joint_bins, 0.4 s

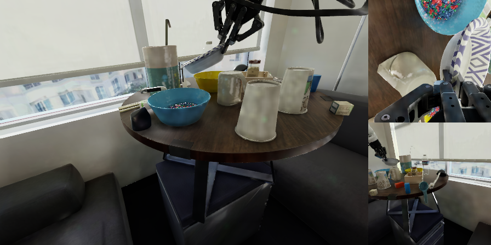R joints 5 -26 12 -139 -1 142 86, 506 152 179, 47 8 -88, 81 37 46, 12. Camera 193 490 196, 75 -47 -47, -56 -82 -7

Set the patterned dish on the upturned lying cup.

158 92 94 106 146 110 69 0
